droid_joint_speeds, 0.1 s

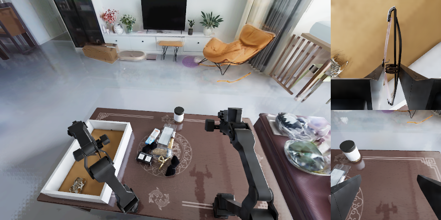R joints 0 70 74 -43 0 1, 357 -231 295, 77 0 -63, -2 -100 -2, 86. L joints 47 104 89 -75 0 4, 228 473 134, 0 0 -100, 68 -73 0, 17. Camera -128 35 888, 70 5 -72, 5 -100 -1

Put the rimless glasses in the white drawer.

[0.00, 0.00, 0.00, 0.00, 0.00, 0.00, 0.00, 0.50, 0.59, 0.20, 0.41, -0.02, 0.31, 1.00]
